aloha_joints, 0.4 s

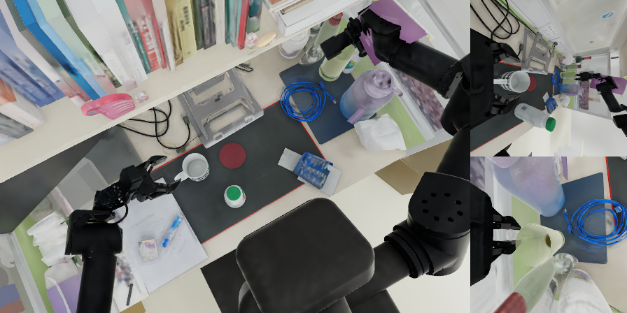R joints -54 -62 75 -70 21 15 69, 456 -556 151, -1 -28 -96, 100 -6 0, 24. L joints -9 46 -32 -92 19 1 -59, 391 136 159, 7 -88 -47, -100 -8 0, 72. Camera 168 48 1154, 17 -9 -98, -48 -88 0
[-0.161, 0.797, -0.550, -1.603, 0.338, 0.022, -1.035, 0.68, -0.934, -1.079, 1.311, -1.214, 0.366, 0.270, 1.201, 0.23]

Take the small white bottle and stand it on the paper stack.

[-0.161, 0.797, -0.550, -1.603, 0.338, 0.022, -1.035, 0.66, -0.889, -1.202, 1.299, -1.450, 0.350, 0.383, 1.216, 0.00]
